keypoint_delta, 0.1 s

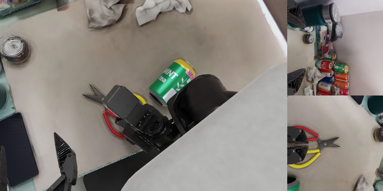R -50 842 97, -41 86 31, 62 1 78, 2. L -207 646 33, -23 28 93, 97 -2 25, 92. Camera 884, 0 99 16, 100 0 0

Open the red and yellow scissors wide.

R497515504504500506499499499
